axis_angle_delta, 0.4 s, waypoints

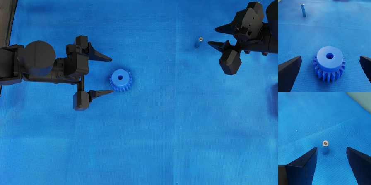R 132 -218 80, 39 68 -63, 87 -49 1, 42. L 25 76 71, 6 -88 -47, -100 -7 0, 86. Camera -144 -20 633, 21 2 -98, 0 -100 -2

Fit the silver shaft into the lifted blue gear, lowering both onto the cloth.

right position: 0.7 3.1 -3.3; rotation: 0.01 0.00 1.00 1.5; gripper: 4.2
left position: 0.1 -3.2 -5.0; rotation: 0.59 -0.81 0.01 0.2
